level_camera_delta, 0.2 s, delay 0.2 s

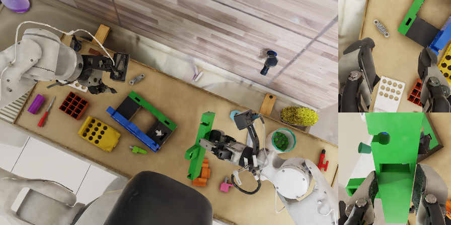R 104 856 105, -82 38 43, 54 76 36, 42. L -157 836 272, 52 85 5, -14 14 -98, 49. Camera 1060, 0 98 21, 100 0 0

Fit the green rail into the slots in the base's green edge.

R497503530496513511458 L544498476504516498499
